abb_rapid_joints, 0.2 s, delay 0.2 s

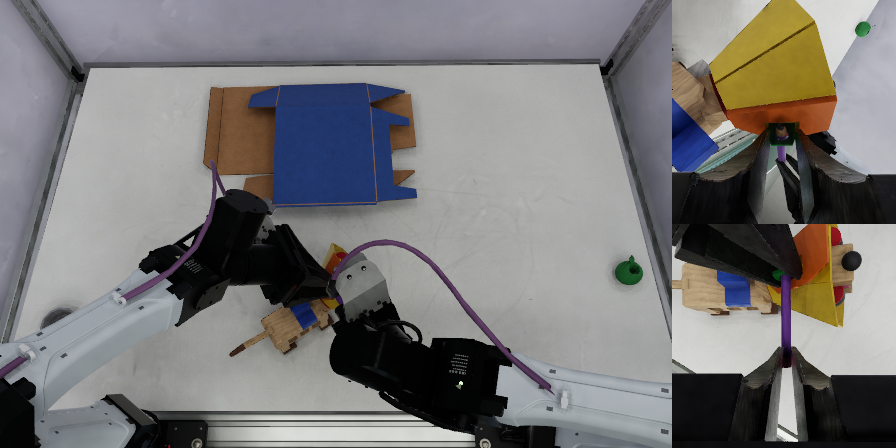R joints 74 72 48 -24 33 29, 157 -23 144, 67 40 -62, 53 -85 2, 7. L joints -36 79 45 -13 26 -75, 218 21 133, 24 -71 -67, 38 -56 73, 21. Camera -25 -3 869, 42 1 -91, 0 -100 -1
T_ROB_R: MoveAbsJ [74.5,71.8,48.2,-24.2,32.9,29.5], vmax, fine, tool0;
T_ROB_R: g_MoveTo 7.0;
T_ROB_L: MoveAbsJ [-35.8,79.5,45.0,-13.0,25.7,-74.6], vmax, fine, tool0;
T_ROB_L: g_MoveTo 20.8;

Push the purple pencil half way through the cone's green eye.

T_ROB_R: MoveAbsJ [71.6,74.5,50.3,-22.7,30.3,27.2], vmax, fine, tool0;
T_ROB_R: g_MoveTo 0.0;
T_ROB_L: g_MoveTo 13.9;
